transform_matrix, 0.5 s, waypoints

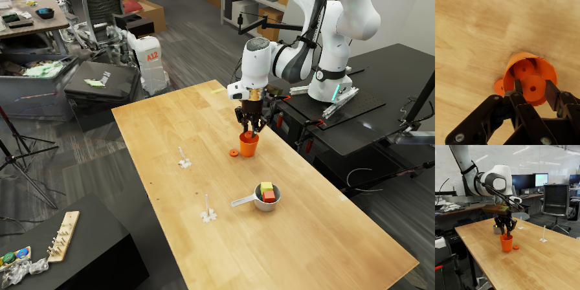R 487 115 107, -1 0 -100, -38 93 0, 35. Camera 935 747 755, -32 -66 -68, -89 45 -1
matrix: -0.926 -0.378 -0.008 0.487 -0.378 0.926 0.001 0.115 0.007 0.004 -1.000 0.107; gripper: 0.035

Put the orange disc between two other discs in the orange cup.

matrix: -0.926 -0.379 -0.002 0.488 -0.379 0.926 0.003 0.115 0.000 0.003 -1.000 0.081; gripper: 0.000
